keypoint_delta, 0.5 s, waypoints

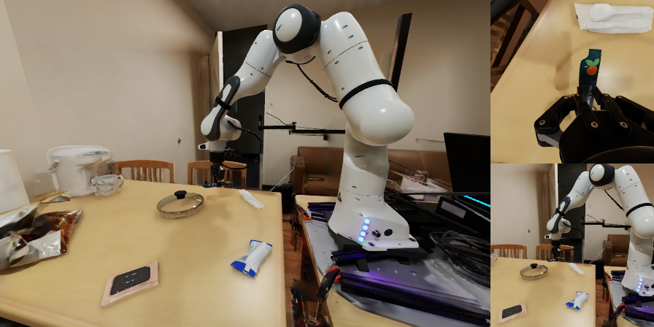R -138 294 775, -1 100 -6, 51 -5 -86, 32. Camera 388, 0 23 97, 100 -1 0

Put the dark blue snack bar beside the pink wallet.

R399500306532500462511494498
